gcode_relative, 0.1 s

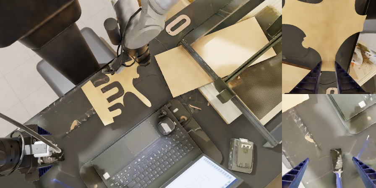R 275 -281 114, 21 31 -93, 82 -57 0, 103. L 215 168 67, 0 1 -100, -100 -3 0, 33. Camera 452 -25 863, -15 14 -98, 66 75 0

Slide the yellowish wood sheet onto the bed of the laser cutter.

T1 G91 G1 X-0.2 Y1.7 Z-0.4
T2 G91 G1 X2.2 Y-16.9 Z-11.2 A0.0 B0.0 C-0.3 S0.0
